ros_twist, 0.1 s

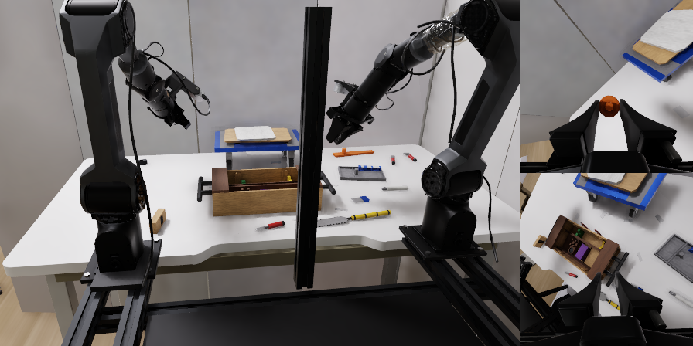R 268 -159 170, 26 46 -85, 53 -81 -27, 22. L 445 252 190, 81 -12 -57, -46 -73 -50, 32. Camera -617 126 475, 91 -10 -40, -11 -99 0

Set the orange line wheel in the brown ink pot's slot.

right_twist: {linear: {x: 0.012, y: 0.030, z: 0.011}, angular: {x: 0.10, y: -0.02, z: 0.06}}
right_gripper: {position: 0.022}
left_twist: {linear: {x: -0.040, y: -0.078, z: -0.001}, angular: {x: 0.10, y: -0.16, z: -0.38}}
left_gripper: {position: 0.000}
